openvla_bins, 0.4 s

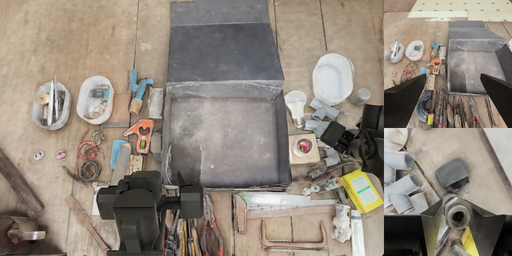R 438 59 857, 25 3 97, 80 55 -23, 28. L -71 99 620, 2 -52 85, 100 -2 -3, 86. Camera 895, -5 -29 -96

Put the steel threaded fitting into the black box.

103 116 88 152 127 102 0 128 128 128 128 128 128 254
